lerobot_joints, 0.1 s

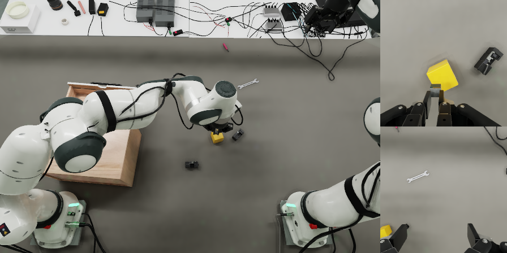R joints 12 12 -13 -82 4 92 -3, 611 -509 429, -3 3 -100, 4 -100 -3, 89. L joints -51 49 -17 -74 12 122 -61, 327 -148 108, -3 -3 -100, -14 -99 3, 16. Camera -54 -17 1074, 39 -1 -92, 0 -100 1
{"right_j1.pos": 11.6, "right_j2.pos": 11.7, "right_j3.pos": -13.2, "right_j4.pos": -81.8, "right_j5.pos": 4.3, "right_j6.pos": 91.7, "right_j7.pos": -2.8, "right_grip.pos": 100, "left_j1.pos": -51.2, "left_j2.pos": 48.8, "left_j3.pos": -16.9, "left_j4.pos": -74.3, "left_j5.pos": 12.0, "left_j6.pos": 121.8, "left_j7.pos": -61.0, "left_grip.pos": 18}

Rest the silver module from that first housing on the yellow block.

{"right_j1.pos": 11.6, "right_j2.pos": 11.7, "right_j3.pos": -13.2, "right_j4.pos": -81.8, "right_j5.pos": 4.3, "right_j6.pos": 91.7, "right_j7.pos": -2.8, "right_grip.pos": 100, "left_j1.pos": -53.5, "left_j2.pos": 50.8, "left_j3.pos": -15.3, "left_j4.pos": -69.9, "left_j5.pos": 13.6, "left_j6.pos": 119.1, "left_j7.pos": -63.7, "left_grip.pos": 0}
